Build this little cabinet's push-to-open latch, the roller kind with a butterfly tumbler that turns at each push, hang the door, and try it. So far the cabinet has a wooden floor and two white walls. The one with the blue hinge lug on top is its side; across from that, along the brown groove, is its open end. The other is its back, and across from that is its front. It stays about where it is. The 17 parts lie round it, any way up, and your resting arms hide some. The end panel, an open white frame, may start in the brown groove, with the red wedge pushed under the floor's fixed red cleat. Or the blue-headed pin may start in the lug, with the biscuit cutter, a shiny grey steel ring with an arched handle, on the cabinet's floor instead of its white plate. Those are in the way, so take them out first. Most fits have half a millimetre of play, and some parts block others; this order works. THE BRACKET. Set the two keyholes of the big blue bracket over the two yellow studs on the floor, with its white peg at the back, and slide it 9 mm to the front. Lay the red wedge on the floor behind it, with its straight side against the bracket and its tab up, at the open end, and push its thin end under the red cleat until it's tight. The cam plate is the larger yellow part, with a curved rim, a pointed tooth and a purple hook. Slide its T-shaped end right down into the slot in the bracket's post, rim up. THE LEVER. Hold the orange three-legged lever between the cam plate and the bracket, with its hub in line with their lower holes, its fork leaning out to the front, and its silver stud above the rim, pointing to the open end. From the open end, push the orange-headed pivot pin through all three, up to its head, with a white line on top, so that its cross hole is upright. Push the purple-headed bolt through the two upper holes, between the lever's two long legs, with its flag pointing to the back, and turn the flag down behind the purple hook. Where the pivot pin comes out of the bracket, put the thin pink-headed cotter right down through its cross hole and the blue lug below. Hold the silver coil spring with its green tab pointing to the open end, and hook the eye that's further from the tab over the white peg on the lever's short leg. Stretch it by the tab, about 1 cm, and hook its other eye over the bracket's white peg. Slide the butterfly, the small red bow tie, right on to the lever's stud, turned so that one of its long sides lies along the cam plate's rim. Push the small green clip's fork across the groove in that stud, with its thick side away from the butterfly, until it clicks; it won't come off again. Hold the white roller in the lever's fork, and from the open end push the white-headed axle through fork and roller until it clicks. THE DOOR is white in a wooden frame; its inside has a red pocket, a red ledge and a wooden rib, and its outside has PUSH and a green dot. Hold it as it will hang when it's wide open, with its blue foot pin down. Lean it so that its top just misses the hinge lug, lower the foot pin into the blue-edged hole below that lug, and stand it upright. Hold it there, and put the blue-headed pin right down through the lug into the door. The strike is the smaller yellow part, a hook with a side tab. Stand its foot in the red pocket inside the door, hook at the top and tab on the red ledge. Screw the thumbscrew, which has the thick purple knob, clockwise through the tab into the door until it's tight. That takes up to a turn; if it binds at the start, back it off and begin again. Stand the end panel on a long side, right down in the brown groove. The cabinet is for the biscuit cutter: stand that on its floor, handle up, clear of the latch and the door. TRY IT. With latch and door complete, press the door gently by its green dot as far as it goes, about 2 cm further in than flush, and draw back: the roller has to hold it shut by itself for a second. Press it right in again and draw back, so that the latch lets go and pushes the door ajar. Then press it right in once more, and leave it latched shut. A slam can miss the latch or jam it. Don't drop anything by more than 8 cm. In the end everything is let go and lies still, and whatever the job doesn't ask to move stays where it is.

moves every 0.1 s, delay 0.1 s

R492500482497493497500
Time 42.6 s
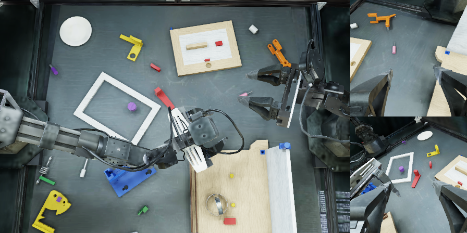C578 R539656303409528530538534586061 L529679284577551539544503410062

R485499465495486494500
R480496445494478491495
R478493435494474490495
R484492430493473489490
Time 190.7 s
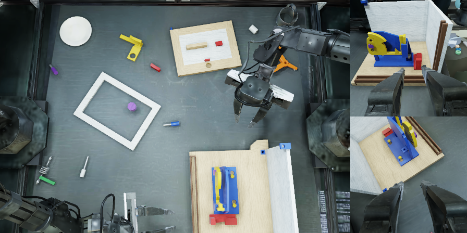C578 R545676286475567430417522551025 L499684227598519508508499400026

R522514559501528466500 L440526482499495513500
R522513559501528466506 L440525481499495513500
R523514559501528466500 L440525481499496513500
R523513560502528467505 L440526482500496513500
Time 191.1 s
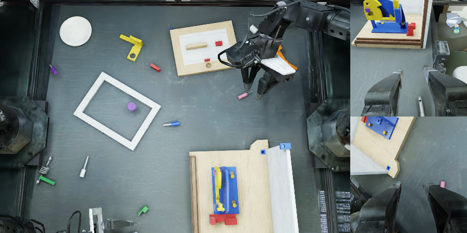C578 R554681309485578439464553577032 L475694218593536512514498401030

R523513560502528466500 L440526482500496513500
R523513560502528466505 L448523483500496511500
R523513560502528466500 L455522484500496510500
R524512561502528466500 L475515492501497506500
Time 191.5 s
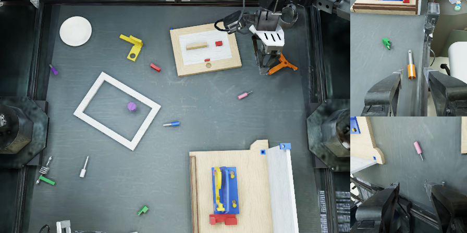C578 R561686326498582443512557581037 L457700212587547514517498401030

R524512561502528466500 L490508497501498503500
R524512560502527466500 L499505500
R525511560502527466500 L501504500
R522509552502524471500 L501504500
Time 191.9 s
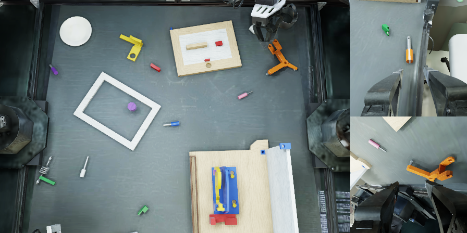C578 R570692349515579441567536565038 L452702210585551516519499402030

R519507545502520475500 L502504501
R511502528502511486500 L502504500
R505498514502504495500 L502504500
R501495506 L502504500
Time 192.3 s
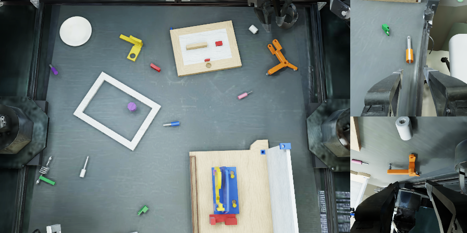C578 R575695359521575437583520552038 L452702210585551516519499402030

R500495504 L502504500
R500495504 L502504500
R500495504 L501504501
R500496504 L501502501
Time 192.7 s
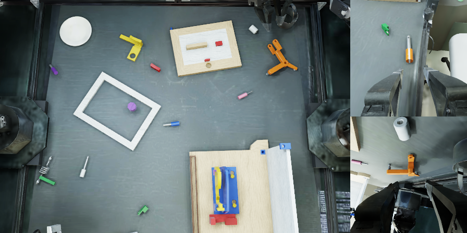C578 R575695359521575437583520552038 L452703210585551516519499402030

R500496504 L501501501
R500496504
R500496504 L501501500
R500496504 L502501500
R500495503 L501501501
R499496502
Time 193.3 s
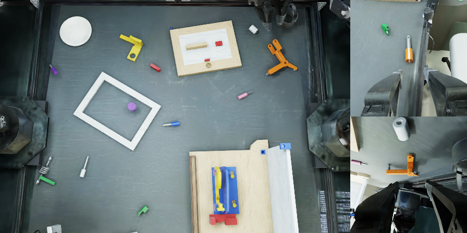C578 R575695360521575438583519552038 L452703210585551516519500402030

R499497501
R499497501
R500497502 L501502501
R500497501
R499496501
R499497501
R499497501
R500496501
R500497501
R500497501
R500497501
R499497501
R501503496 L508504503
R504508491501500499500 L514508506500501500500
R504508491 L514508506
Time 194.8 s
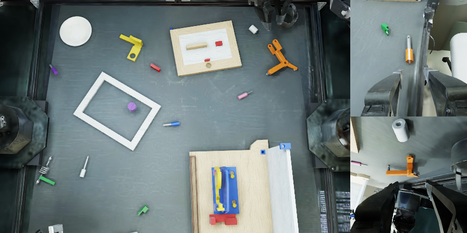C578 R575696359521576439583519552038 L455704210585551516519500402030

R504506491 L512507506
R503506490 L510508506501501501500
R502505491 L509508507
R501503493 L506507506
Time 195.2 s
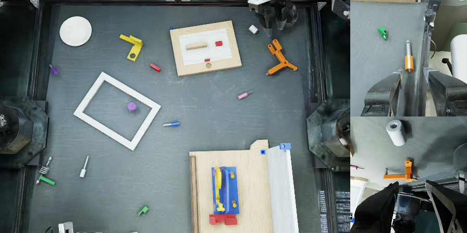C578 R576699357522576439584518552038 L459706211585551515518500402030

R501503493 L505506505
R501502492 L505506504
R501503492 L506505505
R501504492 L506505505
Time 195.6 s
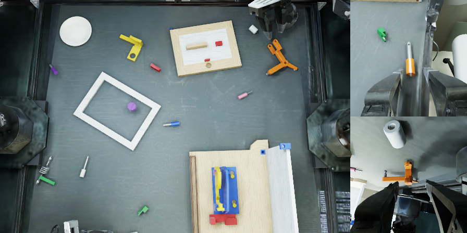C578 R577701356522576439584518552038 L461708212585551515518500402030

R501503493 L504504504
R500500494 L502503503
R500498495 L500502501
R499498496 L499502501
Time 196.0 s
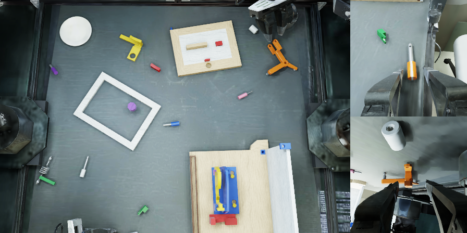C578 R577702355522576439584518552038 L462709213585551516518501402030

R499498496 L499501501
R500498497
R500498497
R500498497
R499498496
R499498496
R500498497
R500498498
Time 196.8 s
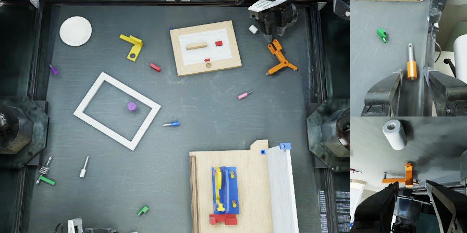C578 R577702355522576439584518552038 L462709213584551516518501402030

R500498498
R500499497
R500498498
R500498498
R500498498
R500498498
R500499498
R500499498
R500498498
R500499497
R500499498
R500498498
R500499498
R500499498
R500501496500499500500 L502501501
R501503494 L504503501
R501504492 L506504501
R501504492 L507505502
R500502494501499500495 L506505503501500501495
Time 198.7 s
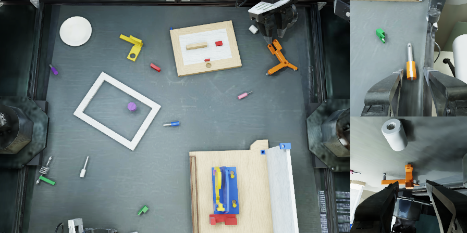C578 R578703353522576439584517552038 L463709213585551515517500401030

R500501496500499500495 L504503501501500500495
R500499497500499500490 L503502502500499500490
R500499498500499500490 L503502502500499500490
R500499498500499500490 L502502501501500500490
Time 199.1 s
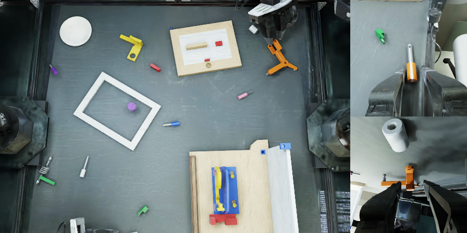C578 R578704353522577440583517553028 L464710213585551514517500401021

R500499498500499500490 L502502501501500500491
R500499498500499500490 L503502502501499500492
R500499498500499500491 L502502502501499500494
R500499497500499500492 L502502502501499500495
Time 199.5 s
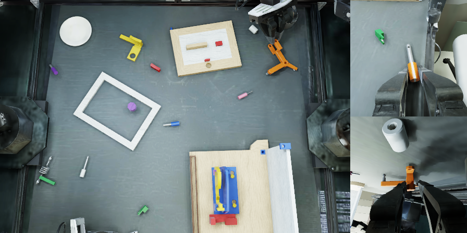C578 R578704353522577440583517553014 L464710213585551514517500401014

R500499498500500500494 L502503503501499500495
R500499498499500500495 L502503502500499501505
R500499498500499500495 L502502502
R500499498499499500505 L502502502
